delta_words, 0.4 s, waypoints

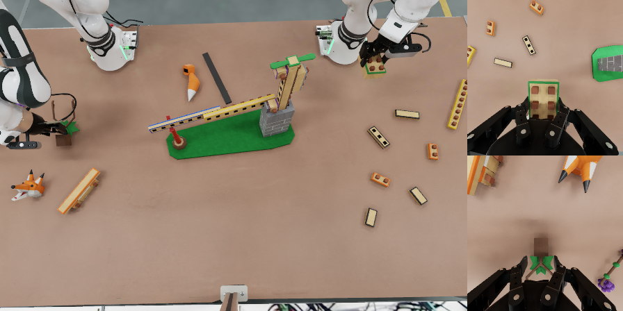R -707 968 453, 0 98 20, -100 1 -5, 62. L 465 803 632, -3 100 -1, -100 -3 -8, 64. Camera 1046, -2 94 34, 100 2 0

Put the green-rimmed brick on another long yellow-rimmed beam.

R right 0 tipaway 0 L right 43 down 7 away 2 tipaway 1 cw 2 tipright 2 close 40
